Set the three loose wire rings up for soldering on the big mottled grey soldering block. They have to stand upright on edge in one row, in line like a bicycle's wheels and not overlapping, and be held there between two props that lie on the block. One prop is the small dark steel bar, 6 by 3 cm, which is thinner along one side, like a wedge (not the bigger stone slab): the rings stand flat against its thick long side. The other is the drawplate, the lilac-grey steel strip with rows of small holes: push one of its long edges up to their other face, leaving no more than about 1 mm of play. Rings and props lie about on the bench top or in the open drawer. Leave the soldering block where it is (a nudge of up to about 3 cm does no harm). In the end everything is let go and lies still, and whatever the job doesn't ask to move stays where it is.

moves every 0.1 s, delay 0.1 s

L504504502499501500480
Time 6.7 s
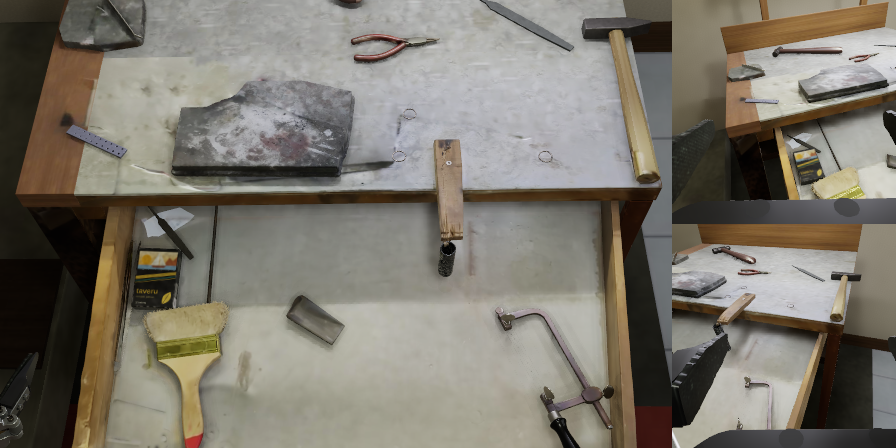C558 R577675328473525593596499528101e587685171 L413672333525524594596504473100e402686177

L509509503499501501480
L517519507498502502485e486490500
L525525509497503502495e480488502
L534535510495505502500
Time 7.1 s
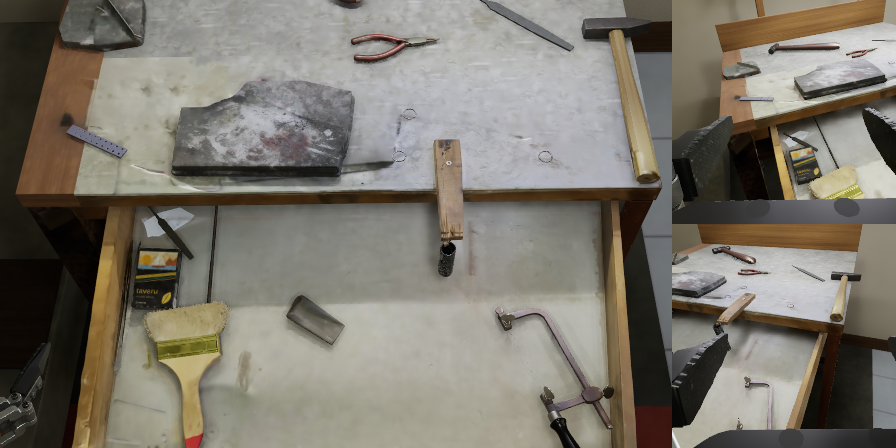C558 R577675328473525593596499528101e587685171 L419678336527526593595506471081e399685179

L537539512495505502500
L539539514495505502500
L539538515495505503500e480500525
L537537514495505503500e479499527
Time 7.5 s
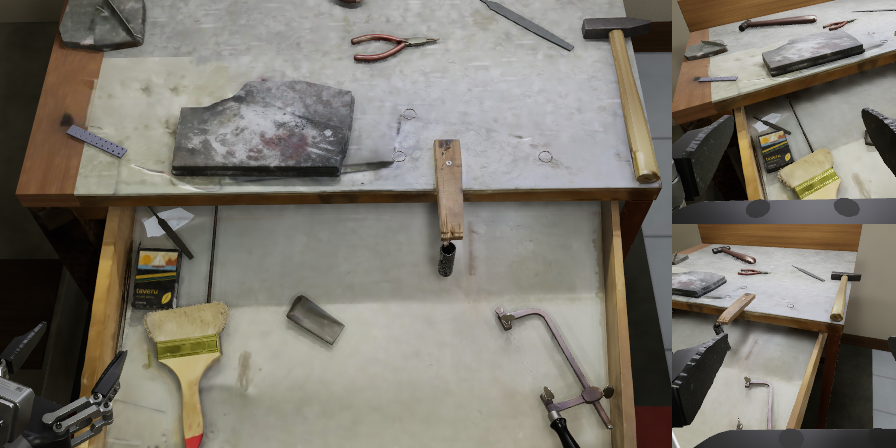C558 R577675328473525593596499528101e587685171 L433693341531534589593508465080e394686185

L537536513495505502500
L535536514495504502500
L534535514495504503500
L533534514496504502500e493508532
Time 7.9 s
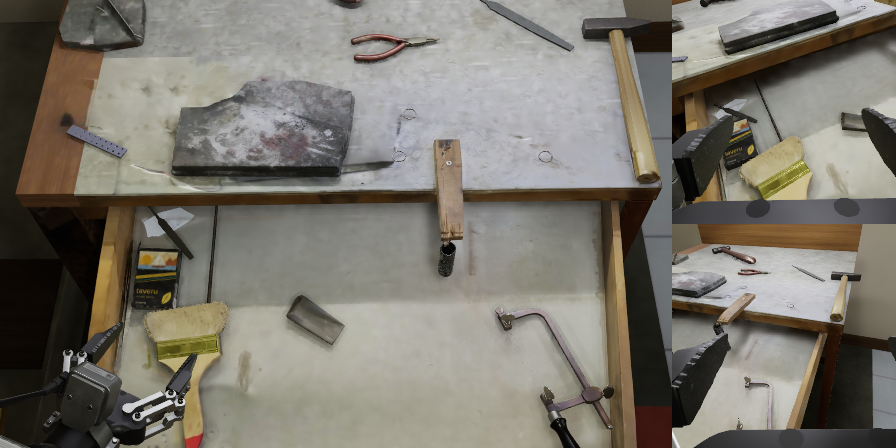C558 R577675328473525593596499528101e587685171 L447707346534541585591509459080e390688197

L533532514496504502500e494507532
L531533513496505503500
L530531514496504503500
L528531514496503502500
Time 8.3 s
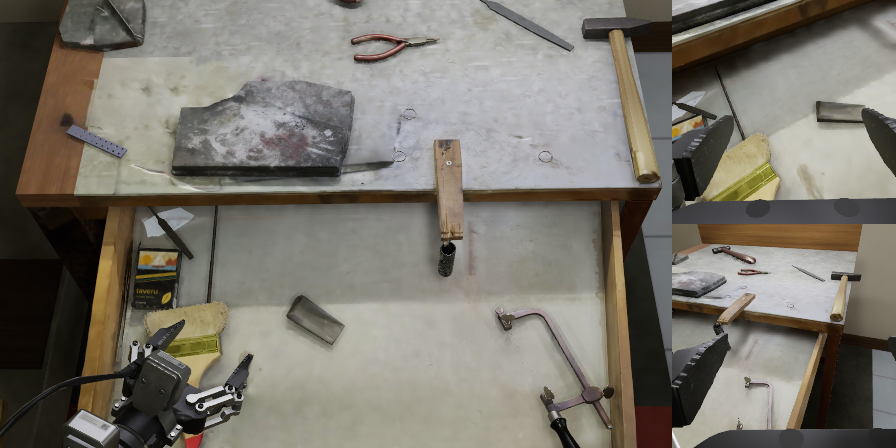C558 R577675328473525593596499528101e587685171 L460719351537546580588510453080e390692209

L527529514496503502500e505509530
L525529514496503502500e503506530
L524527514496504502500
L522526514497503502500
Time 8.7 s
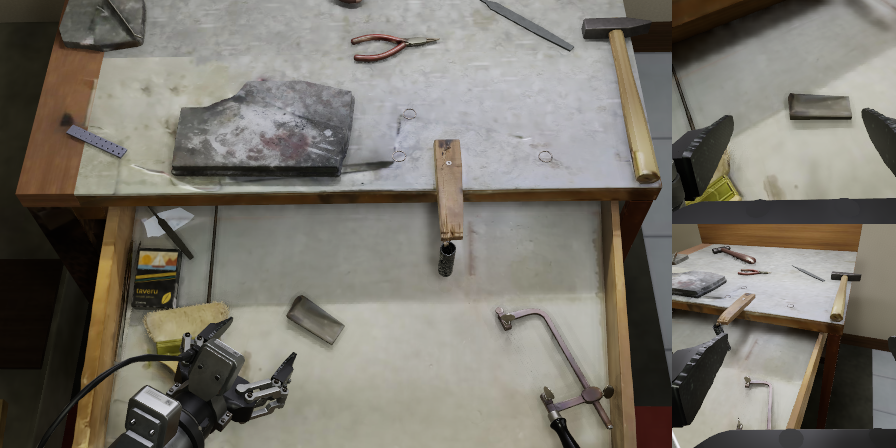C558 R577675328473525593596499528101e587685171 L470730356540551576585510449080e394696219

L520524514497503502500
L517521512497502502500
L513517513
L509511509499501501500e499498518
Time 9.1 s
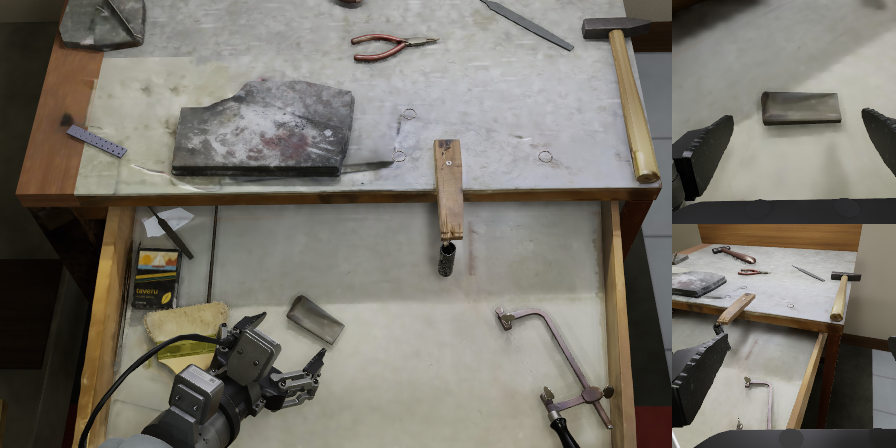C558 R577675328473525593596499528101e587685171 L477738361540554574584510446080e398698227

L505508507e493495515
L500503504
L500502501
hold
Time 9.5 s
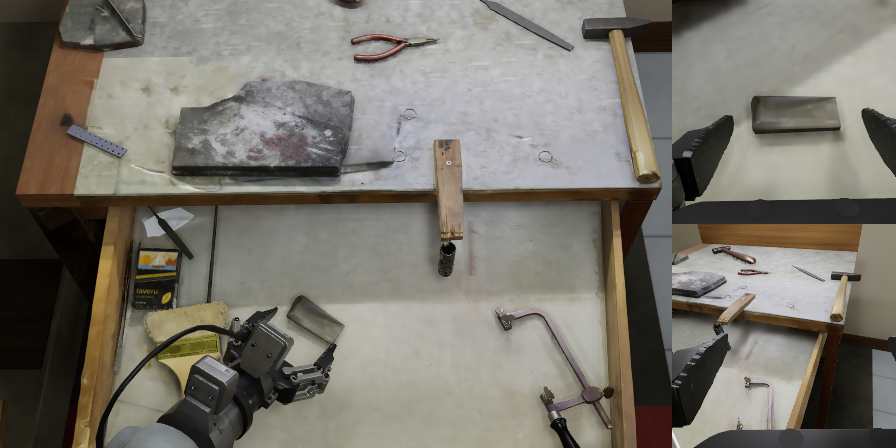C558 R577675328473525593596499528101e587685171 L479739363541555573583510446080e398698232

hold
L502503504
L505505508
L506506509
L504507507e499498510
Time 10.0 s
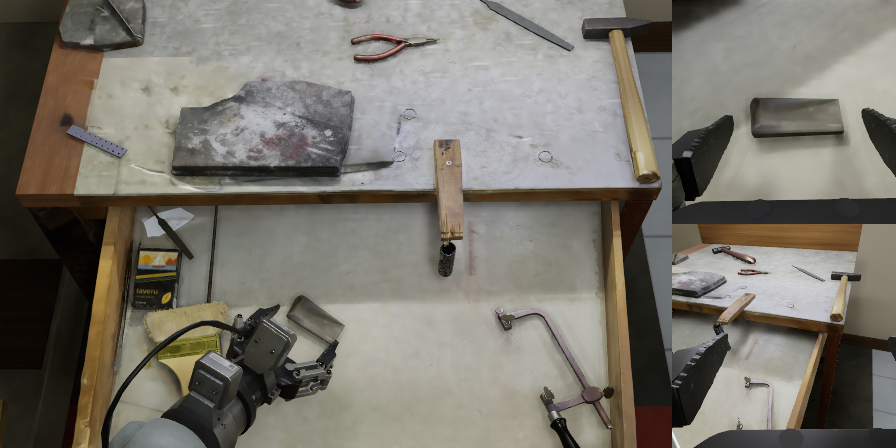C558 R577675328473525593596499528101e587685171 L480741365541555573583510446080e398698233

L502508505e496496509
L501508504
L501506503
L502506503
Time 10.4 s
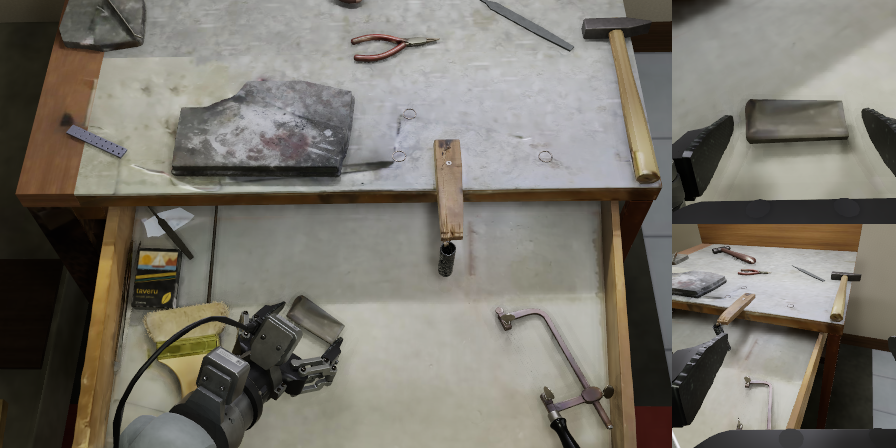C558 R577675328473525593596499528101e587685171 L480743367541555573583510446080e398698236

L502506503
L501505502500501500460e497497505
L501502501500501500460e496497504
L499501500500500501460
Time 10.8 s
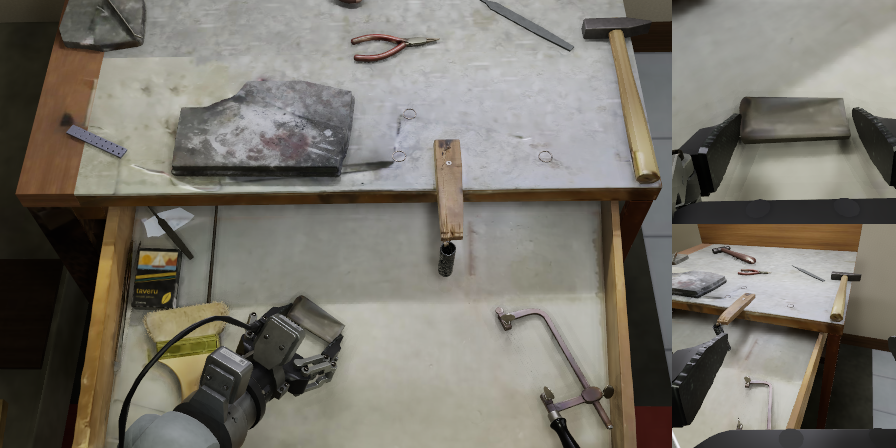C558 R577675328473525593596499528101e587685171 L481744368541555573583510445064e398698237

L499501500500500500460
L500501500500500500460
L499501500499500500460
L499501500
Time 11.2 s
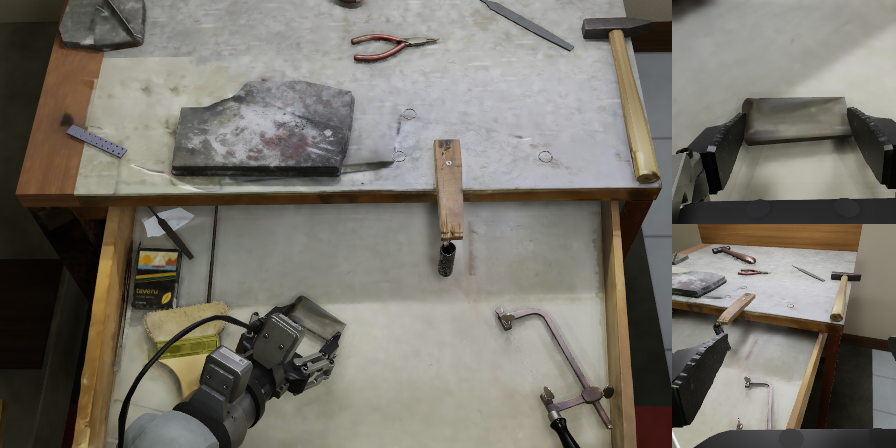C558 R577675328473525593596499528101e587685171 L481744368541555573583510445064e398697238

hold
hold
hold
L500497500
L500493500
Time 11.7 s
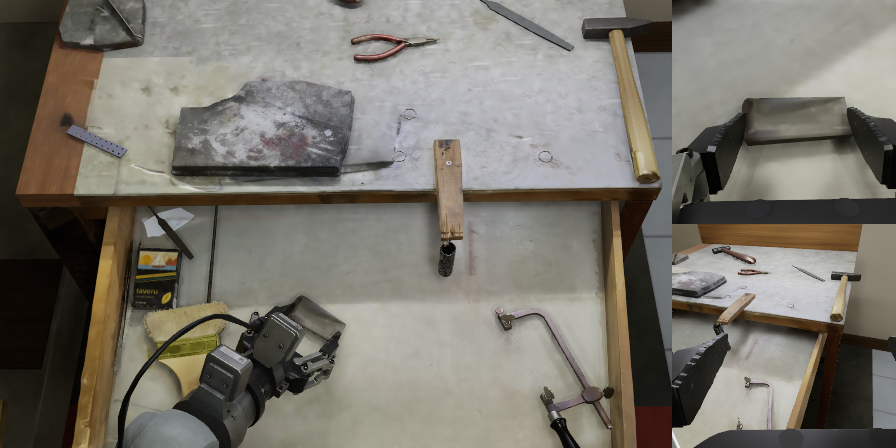C558 R577675328473525593596499528101e587685171 L481744368541555572583510445064e398697238

L500481500500497500490
L500469502500495499490
L504458503500494498490e501499507
L504455504499492498490e504500511
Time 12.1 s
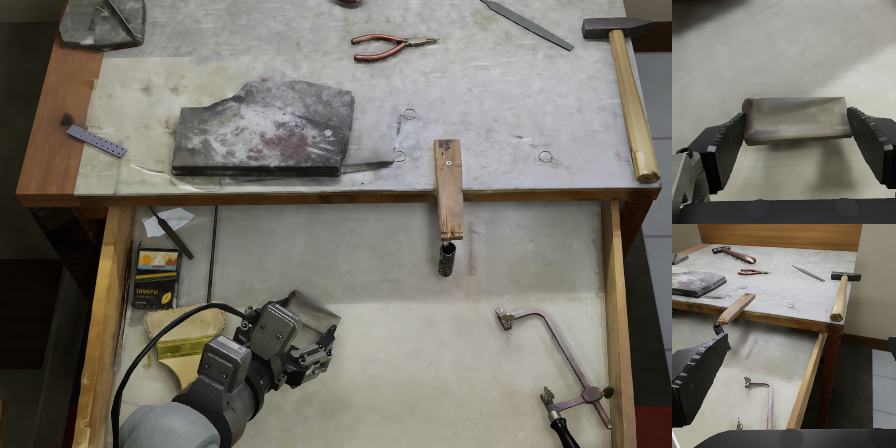C558 R577675328473525593596499528101e587685171 L480737368536558573587508451064e398696240

L504449507499491499490
L505446508499490498490
L502443515499491500490
L503443519499490500490e488462558
